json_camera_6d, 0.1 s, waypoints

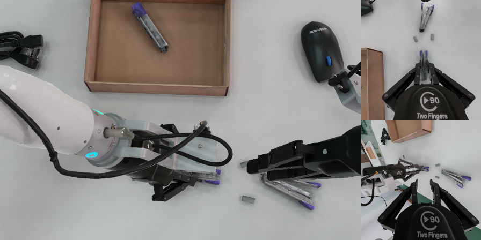R 121 73 732, -64 21 74, 76 28 59, 40. L 24 90 834, 49 27 83, -10 96 -25, 16. Camera 847, -1 -25 -97
{"right": {"position": [0.121, 0.073, 0.732], "rotation": [0.086, -0.938, 0.336, 0.760, 0.280, 0.586], "gripper": 0.040}, "left": {"position": [0.024, 0.090, 0.834], "rotation": [0.865, -0.035, -0.500, -0.104, 0.963, -0.247], "gripper": 0.016}}

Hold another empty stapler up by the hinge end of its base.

{"right": {"position": [0.097, 0.070, 0.719], "rotation": [0.019, -0.911, 0.412, 0.740, 0.290, 0.607], "gripper": 0.040}, "left": {"position": [0.026, 0.086, 0.820], "rotation": [0.864, -0.035, -0.501, -0.101, 0.965, -0.242], "gripper": 0.010}}
